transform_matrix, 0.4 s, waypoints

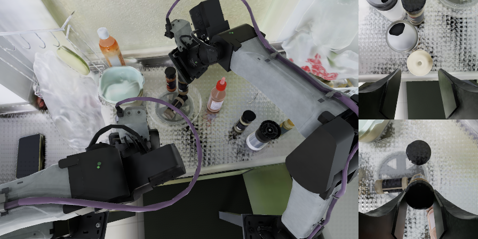R 445 -18 151, 42 52 -75, 77 -63 -1, 37. L 184 92 137, 66 10 -74, 14 -99 -2, 57. Camera 65 -13 618, 42 1 -91, 3 -100 0
right matrix: 0.477 0.774 0.415 0.445 0.574 -0.633 0.519 -0.018 0.665 -0.009 -0.747 0.151; gripper: 0.037
left matrix: 0.739 0.135 0.660 0.184 0.090 -0.991 0.103 0.092 0.668 -0.017 -0.744 0.137; gripper: 0.057

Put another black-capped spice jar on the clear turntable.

right matrix: 0.549 0.656 0.518 0.405 0.481 -0.755 0.446 0.030 0.684 0.004 -0.730 0.180; gripper: 0.024
left matrix: 0.709 0.144 0.690 0.189 0.101 -0.989 0.103 0.094 0.698 -0.004 -0.716 0.144; gripper: 0.058
